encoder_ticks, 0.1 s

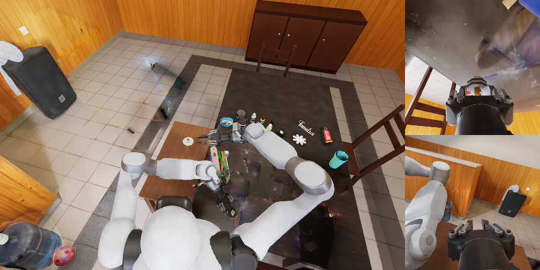R joints -106 -45 63 89 94 18 -56, 526 -57 332, 14 92 -36, 97 -5 24, 24. L joints -24 -82 73 -90 130 -15 -52, 238 -245 59, -49 -51 -71, 72 -70 1, 52. Camera -119 -62 1162, 63 -1 -77, 1 -100 2
838,1534,2767,3057,3122,2258,1410,24,1772,1114,2883,1028,3530,1882,1458,52

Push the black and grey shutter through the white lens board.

743,1519,2844,2968,3115,2342,1298,24,1772,1114,2883,1028,3530,1882,1458,12
